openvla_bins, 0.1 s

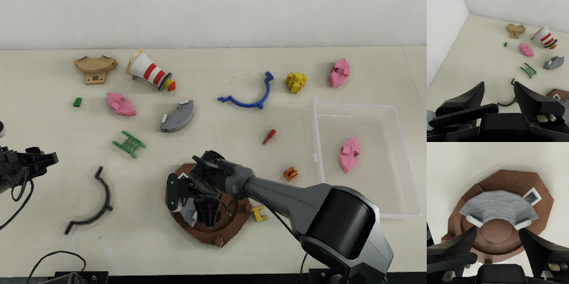R -14 145 805, -2 41 91, -5 -91 41, 85. L -379 38 641, -17 -14 97, 96 -25 13, 58. Camera 834, 0 -42 -91

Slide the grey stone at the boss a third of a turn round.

128 128 128 128 128 128 221 128 128 128 128 128 128 150
